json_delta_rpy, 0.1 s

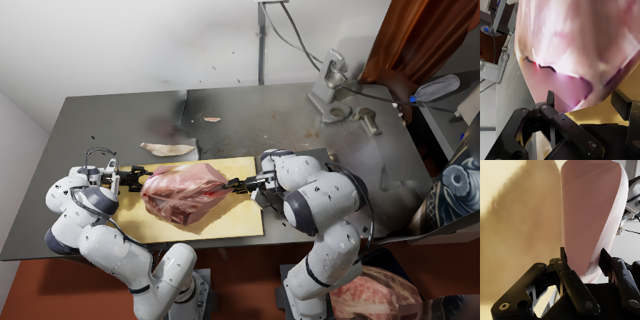R 408 74 148, 3 94 -35, 2 35 94, 43. L 493 454 116, 8 -89 -44, -51 34 -79, 74. Camera -90 0 1253, 51 0 -86, -5 -100 -3

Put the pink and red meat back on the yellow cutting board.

{"right": {"position": {"x": 0.1, "y": 6.5, "z": -8.8}, "rotation": {"roll": 0.0, "pitch": -0.1, "yaw": 0.2}, "grip": 0.08}, "left": {"position": {"x": 0.3, "y": 6.4, "z": -8.6}, "rotation": {"roll": -0.1, "pitch": 0.2, "yaw": -0.1}, "grip": 0.40}}
